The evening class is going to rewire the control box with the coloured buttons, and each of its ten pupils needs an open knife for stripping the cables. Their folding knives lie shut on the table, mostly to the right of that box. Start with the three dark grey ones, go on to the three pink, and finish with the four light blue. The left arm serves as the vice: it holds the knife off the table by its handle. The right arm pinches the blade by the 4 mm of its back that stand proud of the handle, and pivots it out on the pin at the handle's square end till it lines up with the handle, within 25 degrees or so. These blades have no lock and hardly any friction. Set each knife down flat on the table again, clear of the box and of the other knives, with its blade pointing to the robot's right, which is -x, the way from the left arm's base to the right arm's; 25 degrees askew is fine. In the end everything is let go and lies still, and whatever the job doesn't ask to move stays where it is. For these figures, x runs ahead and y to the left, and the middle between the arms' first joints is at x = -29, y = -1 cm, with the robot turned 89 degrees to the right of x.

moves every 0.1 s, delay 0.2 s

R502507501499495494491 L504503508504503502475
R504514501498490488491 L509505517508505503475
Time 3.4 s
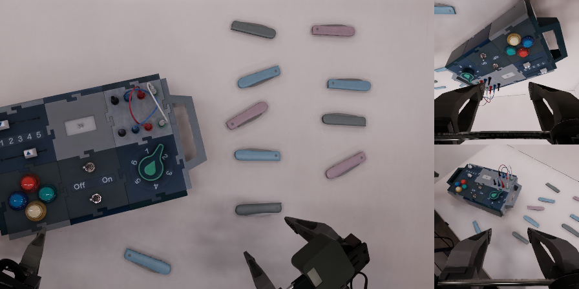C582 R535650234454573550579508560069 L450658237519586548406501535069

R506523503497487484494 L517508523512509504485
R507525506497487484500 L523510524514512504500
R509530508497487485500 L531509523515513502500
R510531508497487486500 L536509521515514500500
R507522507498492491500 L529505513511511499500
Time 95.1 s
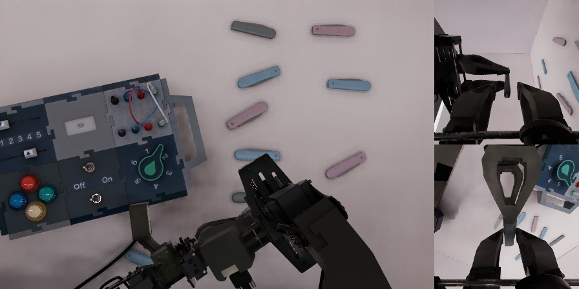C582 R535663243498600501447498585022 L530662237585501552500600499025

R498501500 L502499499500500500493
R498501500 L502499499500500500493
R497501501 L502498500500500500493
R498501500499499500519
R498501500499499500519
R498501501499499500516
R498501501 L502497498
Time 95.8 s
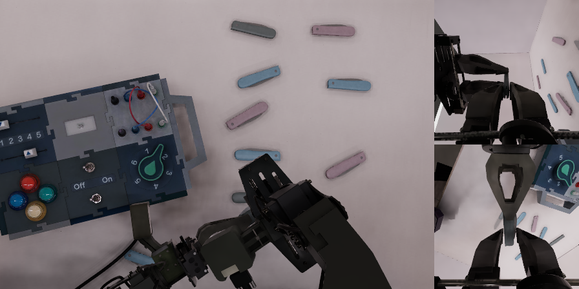C582 R535663243498600501447498585030 L530662238585501552500600498008

R497501501 L501497499
R497500501 L501498499
R497500502 L501497499
R497493501501499501500 L502497498521501510493
R497486501503499502500 L501498499540501522493
R496479499504499502500 L501498498547501526493
R495478499504499502500 L501499498541501523493
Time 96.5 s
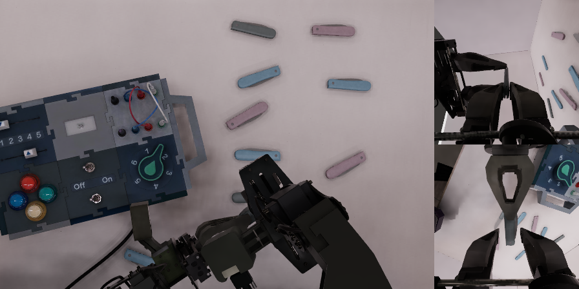C582 R535662243498600501447498585040 L530662238585501553490599513008

R494479499503499502500 L501499498534501519493
R495486502 L501500499519501511493
R495488502502500502500 L501499499523501513493
R495489501503500502500 L500500499529500516493
R494488501503500502500 L500499500531500517493
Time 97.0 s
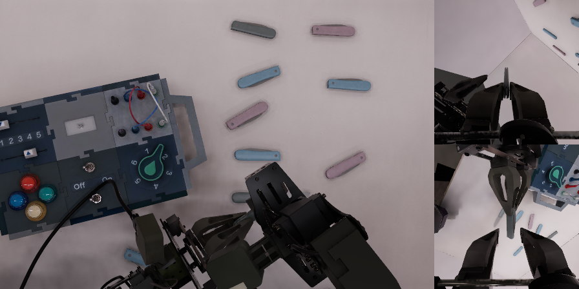C582 R535655241495600505447493584040 L531662237585502553461570560008

R494492501 L501500500520500512493
R495498502500499500468 L501501499528500517493
R496503503499499499468 L500500499541500524493
R496505503498499499480 L501499499531501517493
R496506503 L501499499512501506493
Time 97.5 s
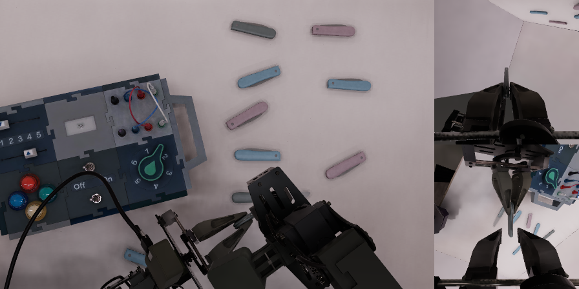C582 R534653240494600507447491584020 L530663238584502554447522582008

R496504503
R497503503
R496502503
R496503502
R496503502
R497503502
R497502502
R496502502
R497502502
R497502503
R497502502
R497502502
R497502502
R497502502
R496502502
R497502502
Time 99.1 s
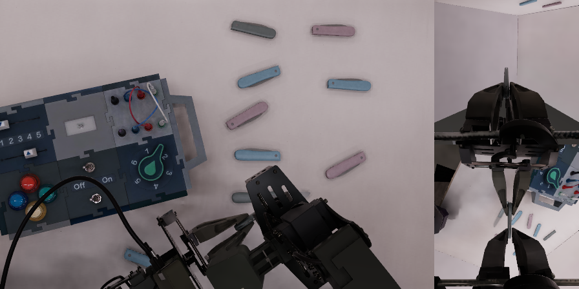C582 R534654240495600506447492584006 L531663237584502554446501584008

R496502502
R497503502
R497502502
R497502502
R497502502
R496502502
R497502502
R497502502
R496502502
R494505502
R491507503498499499500
R491511503497499498500
R494511502497499498500
R495508503498500499500
R496508503497500498500
R496509503497500498500
R496507503
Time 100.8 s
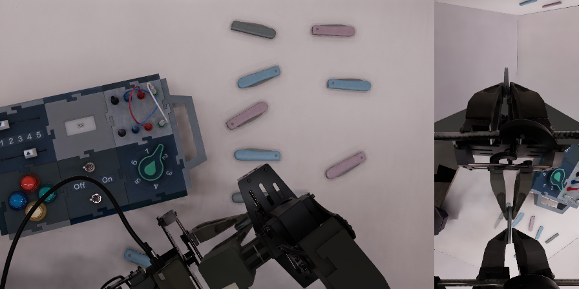C582 R533657240497600503447495584006 L531663237584502554446501584008

R496506503498499499500
R497507503
R497506503498499499494
R496504502499499499494
R497504502 L500498499
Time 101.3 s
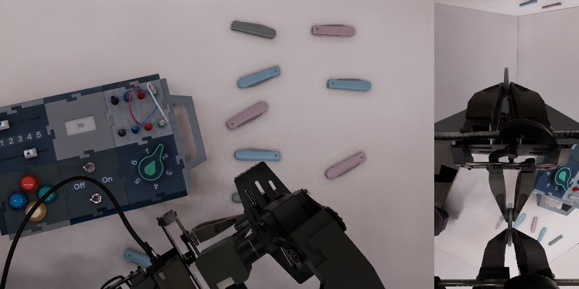C582 R533659240498600501447498585004 L531663237584502554446501584008

R497503502 L500497500
R497504502 L500497500
R497503502 L500497500
R497503502 L500497499
R497504501 L500497500
R497504501 L500497500
R497504501
R497503501 L500497500
R497503501 L500497500
R498503501 L500496499
R498503501 L500497499
R498503501 L500497499
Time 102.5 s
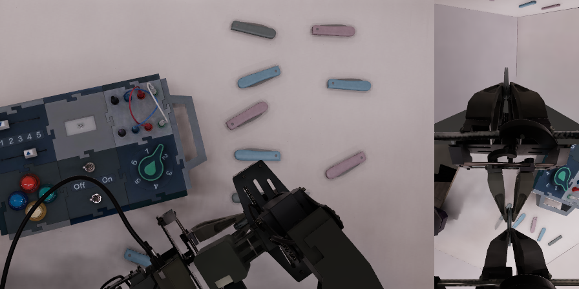C582 R532660241499600501447498584001 L531663237584503554446502584008

R498497501500500501508 L500497500
R498492501502500501500 L500497499
R500488502503500502500 L500497499
R501485504504500503500 L500498499
R504484506505500503500
R506484508505500503500 L500502500
R507486508504500503500 L500504500
R509488508504500502500 L500504499
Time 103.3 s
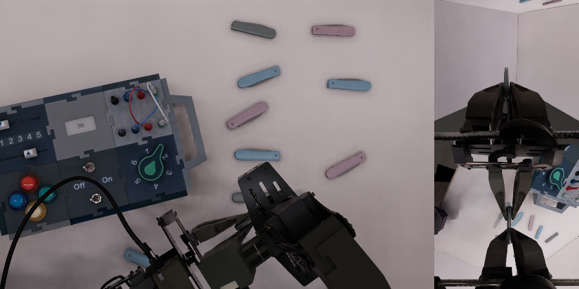C582 R533656241496600505447494584002 L531662237584500554446502584008

R506491508503500501500 L499505499
R504494506 L499504499
R503496506 L499504499
R503496506 L499504499
R503496506 L499504499
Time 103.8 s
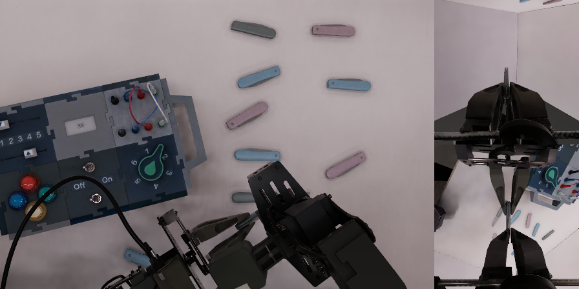C582 R535653242494600507446491584002 L531662238584500554446502584008

R503496505 L499504499
R502496505 L499504499
R503496506 L499503499
R503496505 L499504499
R502496505 L499504499
R502496505 L499504499
R502496505 L499502499
R502496505 L499503499
R502496505 L499502499
R501496505 L499501499
R502496505 L499502499
R502496505 L499502499
R502496505
R501496505 L499502499
R501495505 L499502499
R501495505 L499502499
R501495505 L499502499
R501496504 L499502499
R501496504 L499502499
R501496504
R501497504
R501497504501500501516
R501497504501500501516
R500497503501501501511
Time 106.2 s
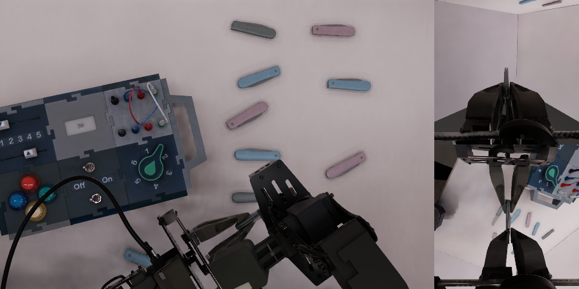C582 R535653242494600507446491584004 L531662238584501554446502584008

R499498503
R499498502
R499498502
R499498502
R496501501499500500500
R494504499
R492506498498500499500
R492507497
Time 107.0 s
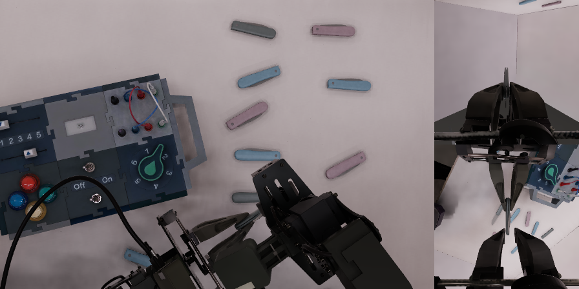C582 R536653243494600508447490584017 L531662238584501554446502584008

R492508497497499499500
R493509497497499498500
R492508497497500498500
R493505497498500499495
R496503499499500500495
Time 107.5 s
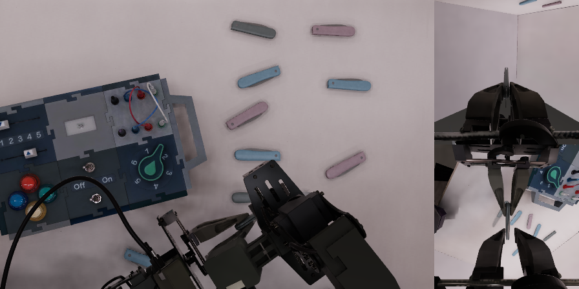C582 R534655242495600505447493584017 L531662237584501554446502584008

R497501500500500500495
R497501500500500500495
R498501500499499500495
R498501500
R498501500
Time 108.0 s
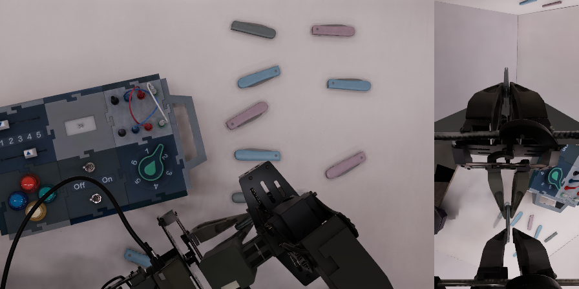C582 R533656241496600504447494585008 L531662237584501554446502584008

R497501500
R497501501
R497501501
R498500501500500500496
hold
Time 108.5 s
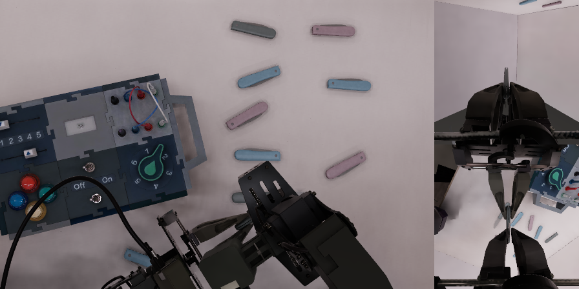C582 R533656241496600504447495584005 L531662237584501554446502584008

hold
hold
hold
R498499501501500500508
hold
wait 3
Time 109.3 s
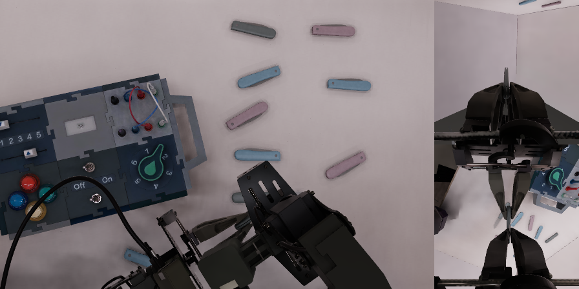C582 R533656241497600504447495584002 L531662238584501554446502584008

R502497502
R505494504502500502500
R512490508504500502500
R518486512505500503500
R526488515505501501508
R531491519505502500500
R534499519503502498500
R536504520502502497508
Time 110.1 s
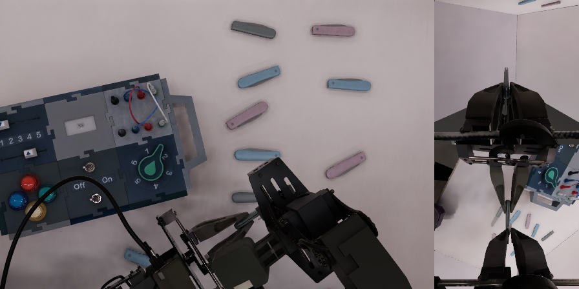C582 R535653243493600506445491583004 L531663238584502554446502584008

R535511518500502496500 L501497499
R532518516497502496500 L501495498
R524523511495501496500 L501494498
R516527505493500497500 L501494499
R509528502492500497500 L502494499
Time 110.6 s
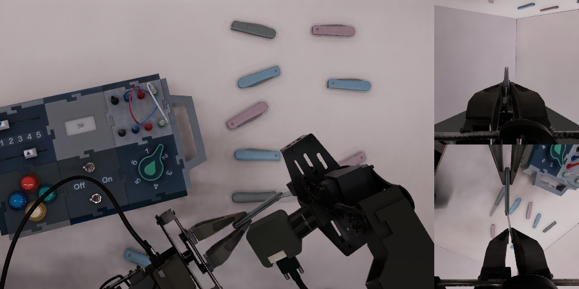C582 R547656251496600507446492584004 L530664238584504554445502584008

R505530499491500497500 L502494499
R500527496491500498500 L502493499
R497522495493500499500 L502494499
R497516494495500499500 L502494499
R497510495496500499500 L502494499
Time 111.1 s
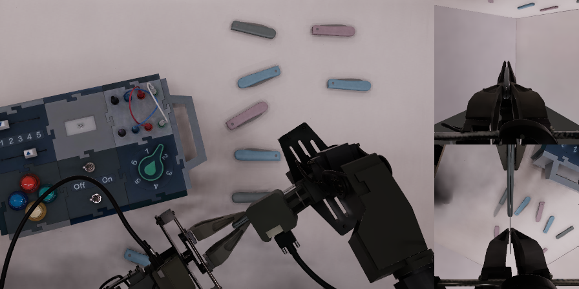C582 R549667253501600497446503584003 L530664238584503555445502584008

R497507494497500500518 L502493499
R498504495498500500518 L502493499
R499503496498500500511 L502494499
R501502495 L501493502
R502502496 L500494503
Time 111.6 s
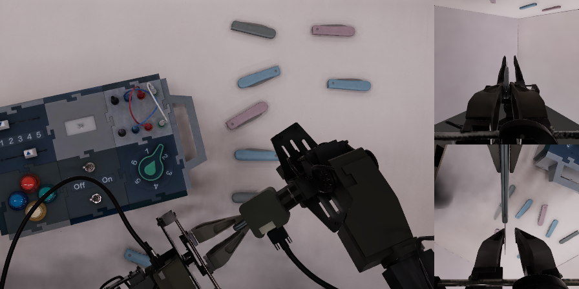C582 R548670252501600494446506584019 L531664237585503553447501585008

R501501496 L501494503
R501501497 L500494503
R499490495502500501526 L500494503
R497480494504500501526 L501493503
R489470490506500502516 L501494503520499509493
R484468486506500502500 L500494503537499518493
